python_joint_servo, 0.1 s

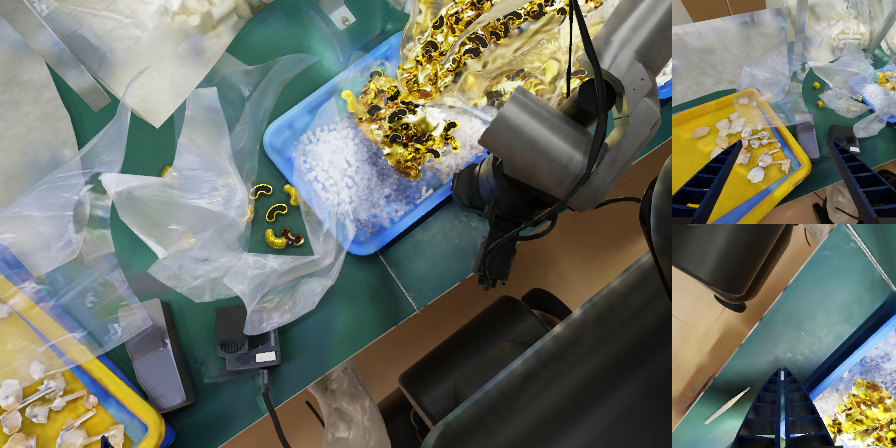R joints -66 -49 100 -126 135 -70 67, 185 -138 29, 0 0 -100, 80 60 0, 3. L joints 32 23 56 -124 -87 -78 -36, 240 415 241, 76 -31 -57, -37 -93 2, 102. Camera 154 144 895, 16 -13 -98, -62 -79 0
right.servo_j([-1.148, -0.852, 1.746, -2.200, 2.352, -1.222, 1.176])
right.gripper.move(0.003)
left.servo_j([0.553, 0.410, 0.983, -2.157, -1.513, -1.356, -0.637])
left.gripper.move(0.102)

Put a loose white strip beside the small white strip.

right.servo_j([-1.139, -0.842, 1.751, -2.188, 2.362, -1.216, 1.175])
right.gripper.move(0.000)
